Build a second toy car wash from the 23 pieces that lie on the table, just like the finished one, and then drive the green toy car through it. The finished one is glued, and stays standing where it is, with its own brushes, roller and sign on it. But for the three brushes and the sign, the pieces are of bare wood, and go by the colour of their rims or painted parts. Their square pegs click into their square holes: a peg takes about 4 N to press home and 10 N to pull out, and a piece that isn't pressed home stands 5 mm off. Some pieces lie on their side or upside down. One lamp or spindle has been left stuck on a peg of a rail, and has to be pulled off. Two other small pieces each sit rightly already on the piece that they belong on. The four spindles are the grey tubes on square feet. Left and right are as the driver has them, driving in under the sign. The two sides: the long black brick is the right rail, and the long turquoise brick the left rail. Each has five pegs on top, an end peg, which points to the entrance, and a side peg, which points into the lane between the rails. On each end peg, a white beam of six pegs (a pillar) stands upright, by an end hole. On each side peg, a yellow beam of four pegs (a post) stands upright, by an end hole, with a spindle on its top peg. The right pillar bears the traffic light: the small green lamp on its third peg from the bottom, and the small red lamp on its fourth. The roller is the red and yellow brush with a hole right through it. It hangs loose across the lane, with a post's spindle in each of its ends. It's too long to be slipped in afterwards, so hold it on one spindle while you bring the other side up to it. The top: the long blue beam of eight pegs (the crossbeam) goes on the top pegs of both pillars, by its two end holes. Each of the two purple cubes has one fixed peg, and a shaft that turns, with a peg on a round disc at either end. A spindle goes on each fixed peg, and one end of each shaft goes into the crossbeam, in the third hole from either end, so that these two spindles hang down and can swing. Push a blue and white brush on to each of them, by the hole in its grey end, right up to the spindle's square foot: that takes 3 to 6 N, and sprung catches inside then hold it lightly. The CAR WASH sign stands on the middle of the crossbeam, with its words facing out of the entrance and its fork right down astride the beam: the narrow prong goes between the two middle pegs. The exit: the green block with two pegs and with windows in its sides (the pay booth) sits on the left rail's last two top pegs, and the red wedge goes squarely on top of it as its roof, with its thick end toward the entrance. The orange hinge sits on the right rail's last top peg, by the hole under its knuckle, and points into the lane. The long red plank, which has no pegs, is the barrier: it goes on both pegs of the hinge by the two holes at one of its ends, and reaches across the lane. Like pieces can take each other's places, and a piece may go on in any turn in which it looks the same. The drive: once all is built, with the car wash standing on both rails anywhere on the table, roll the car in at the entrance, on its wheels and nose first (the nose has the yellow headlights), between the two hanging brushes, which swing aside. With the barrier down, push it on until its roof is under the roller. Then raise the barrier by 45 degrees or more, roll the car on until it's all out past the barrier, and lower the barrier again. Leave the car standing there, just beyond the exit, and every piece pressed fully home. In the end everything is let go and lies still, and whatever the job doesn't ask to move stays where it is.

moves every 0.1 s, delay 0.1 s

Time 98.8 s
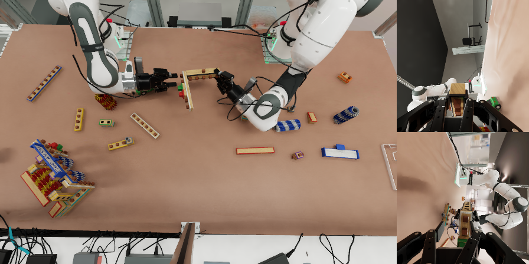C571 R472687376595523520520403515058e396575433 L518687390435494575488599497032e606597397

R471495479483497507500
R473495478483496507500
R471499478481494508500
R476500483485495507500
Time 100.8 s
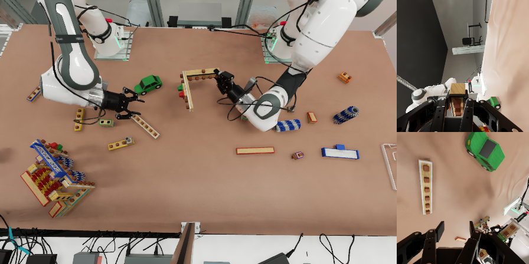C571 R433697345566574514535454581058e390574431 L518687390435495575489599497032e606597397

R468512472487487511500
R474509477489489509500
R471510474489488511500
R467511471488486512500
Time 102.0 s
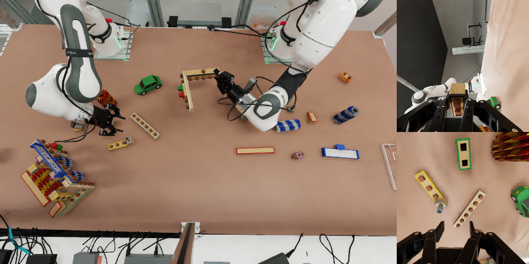C571 R410706327536593508511487599058e398581424 L518687390435495575489599497032e606597397

R468512471492484513500
R476509476494487510500
R474514474494486511500
R471519472494483513500
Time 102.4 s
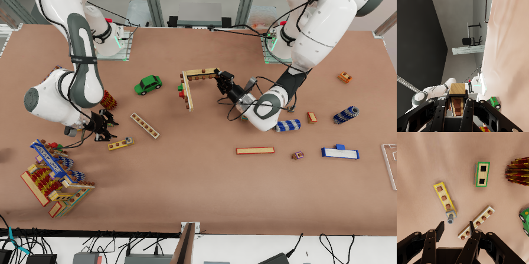C571 R402709321526596506500494600058e400585420 L518687390435495575489599497032e606597397

R476516477495486510500
R475520476495485511500
R475520476495485512500
R478517477495486511500
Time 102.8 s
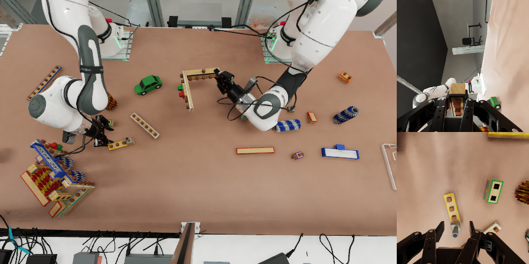C571 R395714316514599504487498599058e403590416 L518687390435495575489599497032e606597397

R481518479496487510500
R485517482497488509500
R486516484497489508500
R488513486498491507500
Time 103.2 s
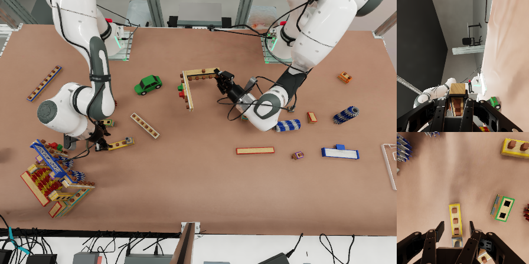C571 R391720312505600502476499597058e406594414 L518687390435495575489599497032e606597397

R490509488498493505500
R493507490499495503500
R494506491499496501500
R495506492499497501500
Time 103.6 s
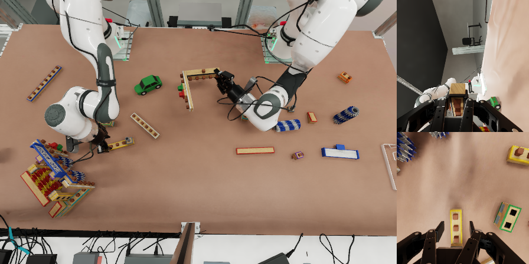C571 R390724311501600502472498596058e408598412 L518687390435495575489599497032e606597397

R495506492
R496507492
R497505492
R498503492
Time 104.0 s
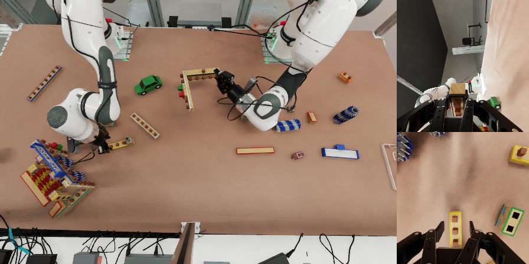C571 R389726311500600502472498596058e408599411 L518687390435495575489599497032e606597397

R498500492
R498499492
R498498493
R499499495
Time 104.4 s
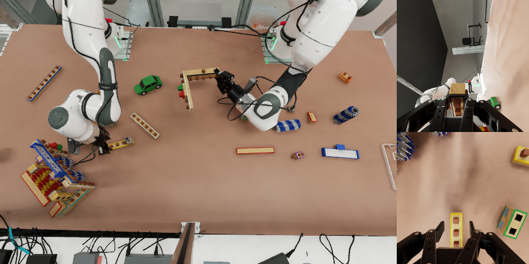C571 R389726310500600501471499596058e408599411 L518687390435495575489599497032e606597397

R500500498
hold
hold
hold
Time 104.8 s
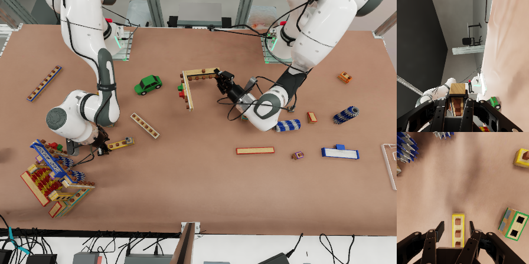C571 R389726309500600501470499595058e407600410 L518687390435495575489599497032e606597397

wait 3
R500506500
R500511501
R501515501
R500515500
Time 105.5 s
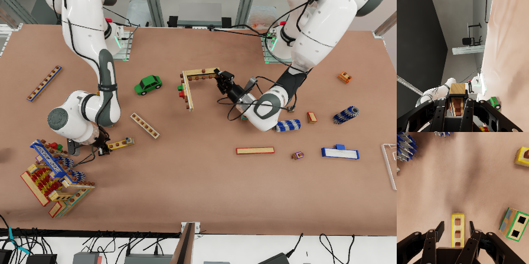C571 R389728310500600501470499595058e408601410 L518687390435495575489599497032e606597397

R500513500
R499511499
R500509498
R500507498
